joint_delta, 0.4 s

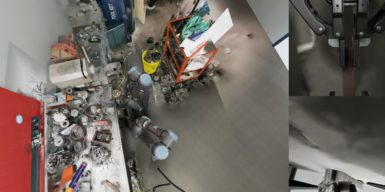R joints -53 -239 -40 -110 -126 -33, 222 -156 84, 22 89 -40, -96 14 -22, 13. L joints -138 -224 -44 14 90 51, 225 -106 112, 19 -21 -96, -96 15 -22, 32. Camera 125 226 2312, -6 -31 -95, -98 19 0

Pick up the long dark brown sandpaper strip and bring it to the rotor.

R500500500500500500487 L500457583459500500499
